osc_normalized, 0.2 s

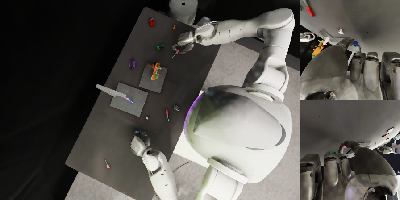R 370 -352 41, 10 38 -92, -97 25 0, 11, tips -47 -78 195, -46 -94 195, -29 -70 100, -9 -76 95, 8 -85 85. L 361 226 55, 22 -47 -86, 91 41 1, 13, tips -42 86 190, -42 107 191, -23 78 97, -4 79 90, 17 85 83. Camera 347 107 1089, 4 -9 -100, -90 -44 0

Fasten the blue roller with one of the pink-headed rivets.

[0.001, -0.006, 0.074, 0.000, 0.000, 0.000, 1.00, 0.000, 0.000, 0.000, 0.000, 0.000, 0.000, 0.000, 0.000, 0.000, 0.000, 0.000, 0.000, 0.000, 0.000, 0.000, 0.000, 0.000, 0.000, 0.000, 0.000, 0.000, 1.00, 0.000, 0.000, 0.000, 0.000, 0.000, 0.000, 0.000, 0.000, 0.000, 0.000, 0.000, 0.000, 0.000, 0.000, 0.000]
